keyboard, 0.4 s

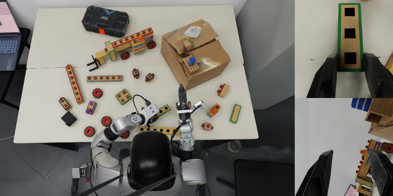R 139 837 331, -8 -26 96, 23 93 27, 45. L 26 994 247, 62 70 35, 51 -3 -86, 31. Camera 1034, -1 95 32, 100 1 0

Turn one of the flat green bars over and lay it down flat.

L> d10 f2 w1 i1 j1 x31
